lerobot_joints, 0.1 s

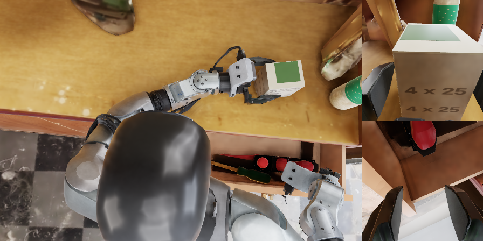R joints 56 -58 -24 -46 -36 36 53, 71 -367 167, 19 -39 -90, 92 -25 30, 42. L joints -66 7 -63 32 -48 -8 -20, 289 -203 246, 19 -98 -1, -98 -19 0, 78. Camera 64 -13 863, 16 2 -99, 13 -99 0
{"right_j1.pos": 55.6, "right_j2.pos": -57.8, "right_j3.pos": -24.2, "right_j4.pos": -45.5, "right_j5.pos": -35.9, "right_j6.pos": 36.0, "right_j7.pos": 52.7, "right_grip.pos": 51, "left_j1.pos": -65.7, "left_j2.pos": 7.0, "left_j3.pos": -63.1, "left_j4.pos": 32.4, "left_j5.pos": -48.3, "left_j6.pos": -8.3, "left_j7.pos": -19.9, "left_grip.pos": 95}

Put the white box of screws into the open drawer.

{"right_j1.pos": 65.0, "right_j2.pos": -47.7, "right_j3.pos": -32.1, "right_j4.pos": -46.0, "right_j5.pos": -34.8, "right_j6.pos": 28.8, "right_j7.pos": 45.4, "right_grip.pos": 49, "left_j1.pos": -65.1, "left_j2.pos": 4.2, "left_j3.pos": -63.6, "left_j4.pos": 38.7, "left_j5.pos": -47.0, "left_j6.pos": -11.7, "left_j7.pos": -22.3, "left_grip.pos": 96}
